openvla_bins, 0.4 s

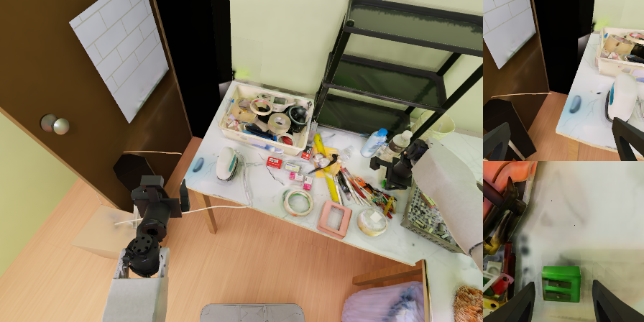R 561 82 909, 0 53 85, 38 -78 49, 48. L -203 62 652, -3 -63 78, 100 1 4, 89. Base. Camera 835, 1 -53 -85

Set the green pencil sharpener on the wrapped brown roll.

127 130 131 128 128 129 139 128 128 128 128 128 128 253 128 128 128
